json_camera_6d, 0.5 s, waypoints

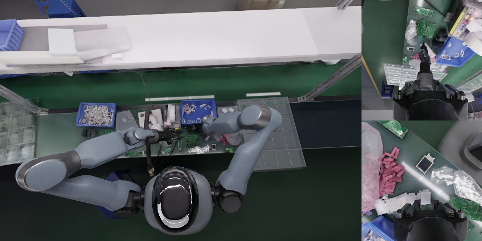R 173 118 1299, 0 31 95, -77 61 -20, 26. L 12 78 1015, 74 0 67, -27 -91 30, 27. Camera 1287, 0 -31 -95
{"right": {"position": [0.173, 0.118, 1.299], "rotation": [0.643, 0.727, -0.240, -0.766, 0.612, -0.199], "gripper": 0.026}, "left": {"position": [0.012, 0.078, 1.015], "rotation": [-0.617, 0.407, 0.674, -0.274, -0.913, 0.301], "gripper": 0.027}}

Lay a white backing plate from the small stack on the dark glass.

{"right": {"position": [0.175, 0.119, 1.295], "rotation": [0.645, 0.726, -0.240, -0.765, 0.614, -0.197], "gripper": 0.018}, "left": {"position": [0.012, 0.078, 1.015], "rotation": [-0.615, 0.409, 0.674, -0.276, -0.912, 0.302], "gripper": 0.027}}
